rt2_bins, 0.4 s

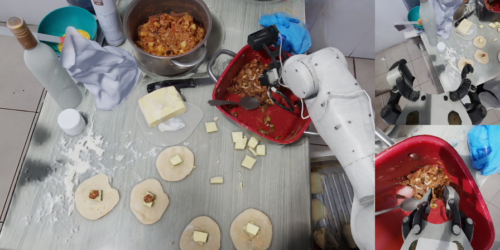R 688 -155 54, 49 23 -84, 53 -84 8, 28. L 355 440 260, 75 -31 -58, -40 -92 -3, 120. Camera 189 8 815, 39 5 -92, 12 -99 0

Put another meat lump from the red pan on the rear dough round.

0 128 128 120 128 128 129 207 128 128 128 128 128 128 0
